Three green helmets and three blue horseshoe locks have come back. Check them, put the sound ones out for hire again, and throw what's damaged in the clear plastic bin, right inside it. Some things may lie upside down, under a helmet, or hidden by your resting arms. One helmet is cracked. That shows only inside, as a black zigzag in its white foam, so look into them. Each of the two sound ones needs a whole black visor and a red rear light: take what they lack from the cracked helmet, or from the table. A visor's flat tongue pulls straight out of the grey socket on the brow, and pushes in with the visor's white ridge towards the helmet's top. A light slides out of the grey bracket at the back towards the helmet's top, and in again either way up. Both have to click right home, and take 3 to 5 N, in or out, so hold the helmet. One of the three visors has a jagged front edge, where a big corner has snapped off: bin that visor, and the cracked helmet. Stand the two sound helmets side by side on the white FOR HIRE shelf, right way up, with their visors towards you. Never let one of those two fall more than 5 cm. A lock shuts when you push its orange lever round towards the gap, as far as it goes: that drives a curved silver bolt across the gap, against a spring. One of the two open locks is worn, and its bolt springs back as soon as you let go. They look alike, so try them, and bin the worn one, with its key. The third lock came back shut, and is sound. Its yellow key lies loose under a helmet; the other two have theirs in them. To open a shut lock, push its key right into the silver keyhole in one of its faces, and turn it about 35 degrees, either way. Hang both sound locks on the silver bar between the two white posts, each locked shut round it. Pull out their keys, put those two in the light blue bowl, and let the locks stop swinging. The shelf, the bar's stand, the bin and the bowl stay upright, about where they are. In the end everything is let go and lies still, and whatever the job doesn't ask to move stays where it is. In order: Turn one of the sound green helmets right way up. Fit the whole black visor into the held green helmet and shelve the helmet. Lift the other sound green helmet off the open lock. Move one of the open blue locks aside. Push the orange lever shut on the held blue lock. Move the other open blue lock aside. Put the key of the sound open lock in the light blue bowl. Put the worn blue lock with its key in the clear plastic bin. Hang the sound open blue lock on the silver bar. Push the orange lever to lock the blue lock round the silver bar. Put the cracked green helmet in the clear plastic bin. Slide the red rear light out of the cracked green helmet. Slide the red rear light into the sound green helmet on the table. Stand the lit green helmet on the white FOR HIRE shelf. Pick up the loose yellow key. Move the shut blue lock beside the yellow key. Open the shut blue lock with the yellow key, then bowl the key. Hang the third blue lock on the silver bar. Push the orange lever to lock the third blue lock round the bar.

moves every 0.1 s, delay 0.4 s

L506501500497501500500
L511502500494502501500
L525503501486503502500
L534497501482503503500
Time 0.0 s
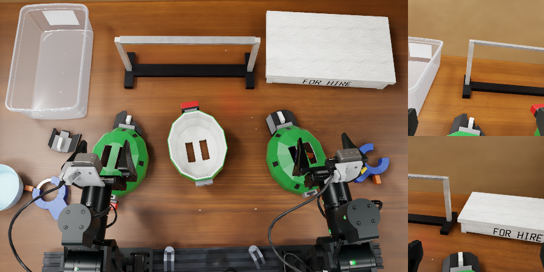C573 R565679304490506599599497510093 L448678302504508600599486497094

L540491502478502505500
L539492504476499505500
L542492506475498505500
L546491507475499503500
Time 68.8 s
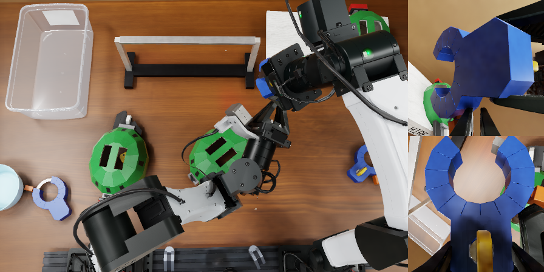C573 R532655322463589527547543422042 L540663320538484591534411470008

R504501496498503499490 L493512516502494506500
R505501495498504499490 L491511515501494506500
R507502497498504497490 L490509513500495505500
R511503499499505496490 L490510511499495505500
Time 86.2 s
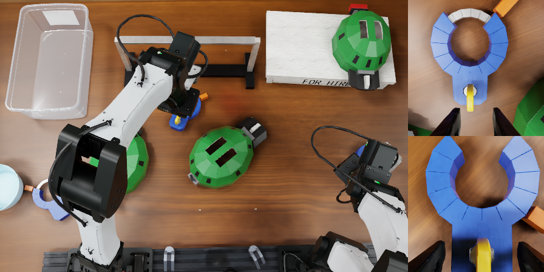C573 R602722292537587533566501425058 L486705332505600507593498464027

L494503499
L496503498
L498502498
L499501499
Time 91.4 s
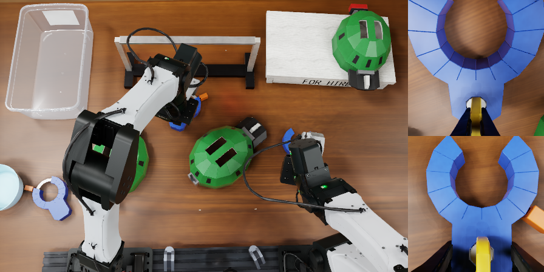C573 R563722300509586551598501481042 L484717329497600497593501463008

hold
hold
hold
hold
R499498501501500500500
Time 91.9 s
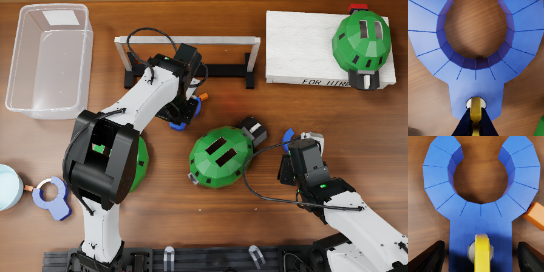C573 R563723300510587549598500481058 L484717329497600497593501463006

R499494502503500501500
R500486504506500502500 L500501499500496500494
R500479505509501502500 L499502499500492500494
R499474505512500503500 L499503498499484500494
R500471506513501503500 L498505496498476501494
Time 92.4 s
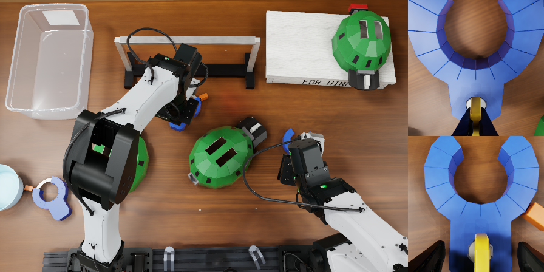C573 R563723300510586550598500481058 L484717329497600497593501463006

R502477504511501502500 L498505496498470501494
R503484502507501501500 L498505496498466501494
R503494500503501500500 L498506496498463501494
R503499499 L498506496498462501494
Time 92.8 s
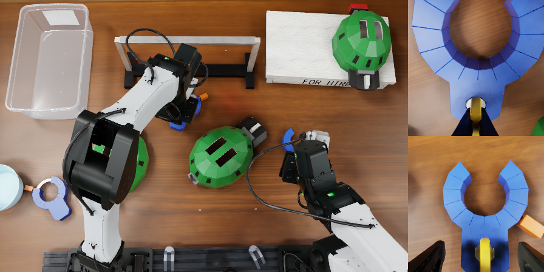C573 R563715302506580560598506481058 L484717329498600497596502471006

R502502499 L498506496498462501494
R502502499 L497505496498463501494
R502502499 L497505496498470501494
R502502499 L497505496498477501494
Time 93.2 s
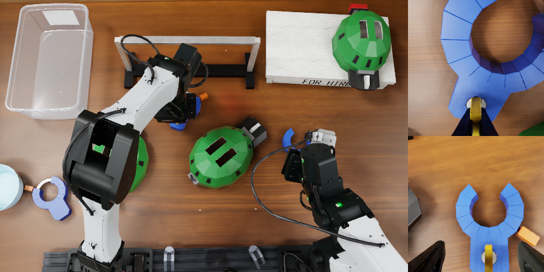C573 R562709303504574567598511482058 L484717329498600497600502503006

R502502499 L497506496498485501494
R502502499 L497506496498491501494
R502502499 L497505496498495501494
L497505496498497501494
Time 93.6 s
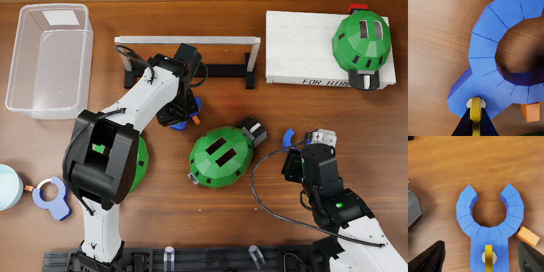C573 R562709303504574567598511482058 L484717329499600496595502532006

L497505497499502501494
L497504497499508501494
L497502498500521501494
L498500499500532501494
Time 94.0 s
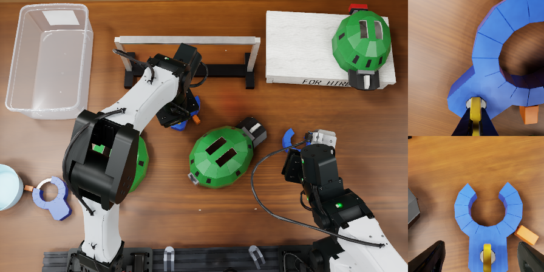C573 R563709303505574567598510481058 L484717329499600496591502542006

L498500499500541501494
L498500499501546501494
L498500500500547501494
L498500499500547501494
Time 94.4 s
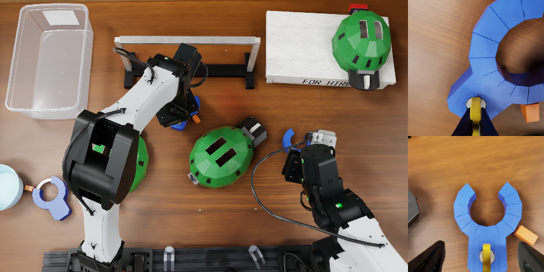C573 R563709303505574567598510482058 L484717329499600496594502535006

L499500499500540500494
L499500499500532500494
L499500499500521500494
L499500499500513500494
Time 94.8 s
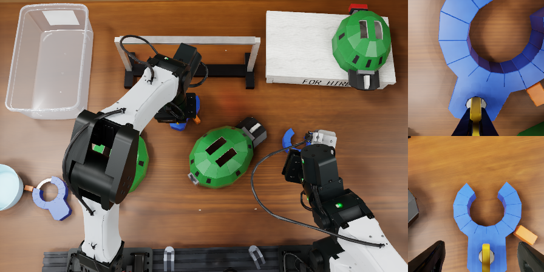C573 R563709303505574567598510481058 L484717329498600497600501495006

L500500499500508500494
L500500499500506500494
L500500499500503500494
hold
